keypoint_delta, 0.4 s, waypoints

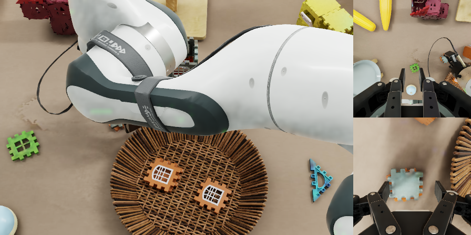R -105 845 501, 1 100 -2, 49 -3 -87, 72. L -306 558 580, 0 100 0, 100 0 1, 28. Camera 867, 0 86 51, 100 0 0

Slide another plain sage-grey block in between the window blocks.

R495507504516497470478501540 L500500500504500500495500500
